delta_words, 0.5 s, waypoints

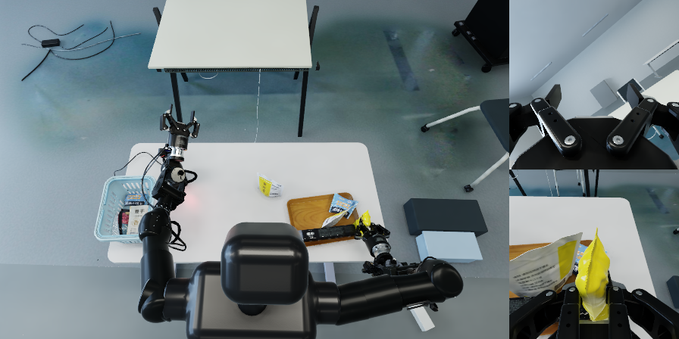R 448 1181 423, -4 52 85, 100 0 4, 26. L -272 911 784, 9 -36 93, 79 60 16, 87. Camera 1313, 0 87 49, 100 0 0

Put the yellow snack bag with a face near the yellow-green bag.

R right 10 up 30 tipaway 0 close 26
